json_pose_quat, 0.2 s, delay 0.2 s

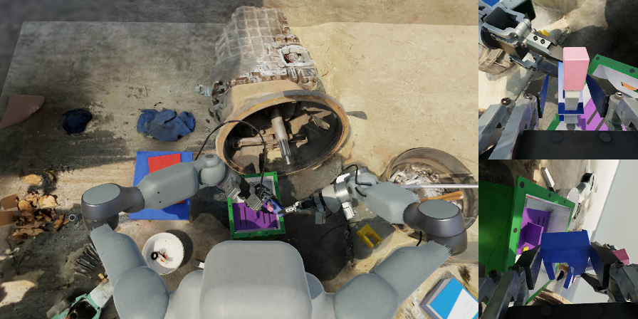R 349 -124 244, -20 89 -42, -33 34 88, 52. L 358 -97 266, -25 -75 -61, -63 60 -48, 45. Camera 7 17 1583, 38 1 -93, 2 -100 -1
{"right": {"position": [0.349, -0.124, 0.244], "rotation": [0.009, -0.196, 0.818, 0.540], "gripper": 0.052}, "left": {"position": [0.358, -0.097, 0.266], "rotation": [0.257, 0.262, -0.858, 0.361], "gripper": 0.045}}

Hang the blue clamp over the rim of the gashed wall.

{"right": {"rotation": [0.009, -0.196, 0.818, 0.541], "gripper": 0.011}, "left": {"position": [0.354, -0.106, 0.259], "rotation": [0.257, 0.261, -0.858, 0.361]}}
